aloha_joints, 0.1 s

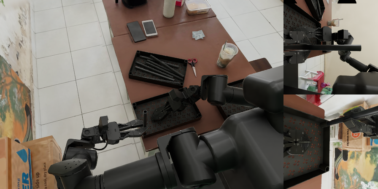R joints -30 -18 62 -107 -10 46 37, 314 202 21, -3 76 -65, 100 5 1, 0. L joints -4 85 -54 -87 64 -52 -71, 243 278 126, 0 -98 -21, -100 0 0, 15. Camera -78 385 987, 48 -14 -86, -29 -96 0
[-0.063, 1.476, -0.947, -1.520, 1.122, -0.914, -1.237, 0.14, -0.521, -0.312, 1.087, -1.866, -0.183, 0.802, 0.643, 0.00]

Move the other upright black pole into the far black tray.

[-0.063, 1.525, -0.947, -1.572, 1.138, -0.912, -1.219, 0.00, -0.521, -0.311, 1.092, -1.863, -0.183, 0.818, 0.643, 0.00]
